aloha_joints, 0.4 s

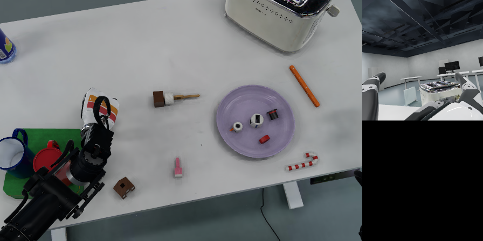R joints 1 -14 102 77 -39 -3 12, 465 -471 249, 78 35 52, 48 -86 -14, 105, tips -6 68 200, -8 195 211, -16 119 145, -37 124 145, -55 128 144. L joints -59 9 -13 -55 128 -20 23, 549 145 28, 15 30 -94, 92 -38 3, 30, tips -16 119 185, -11 177 185, 1 134 131, 21 141 129, 39 150 128. Camera 148 9 948, 37 -7 -93, -18 -98 0
[-1.024, 0.153, -0.231, -0.957, 2.227, -0.347, 0.395, 0.31, -0.016, 0.119, 0.185, -0.011, 0.177, 0.185, 0.001, 0.134, 0.131, 0.021, 0.141, 0.129, 0.039, 0.150, 0.128, 0.026, -0.242, 1.787, 1.348, -0.678, -0.056, 0.212, 1.00, -0.006, 0.068, 0.200, -0.008, 0.195, 0.211, -0.016, 0.119, 0.145, -0.037, 0.124, 0.145, -0.055, 0.128, 0.144]

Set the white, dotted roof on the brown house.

[-1.023, 0.148, -0.226, -0.944, 2.231, -0.339, 0.379, 0.00, -0.016, 0.125, 0.183, -0.011, 0.171, 0.183, 0.001, 0.134, 0.131, 0.021, 0.141, 0.129, 0.039, 0.150, 0.128, 0.026, -0.242, 1.787, 1.348, -0.678, -0.056, 0.212, 1.00, -0.006, 0.068, 0.200, -0.008, 0.195, 0.211, -0.016, 0.119, 0.145, -0.037, 0.124, 0.145, -0.055, 0.128, 0.144]
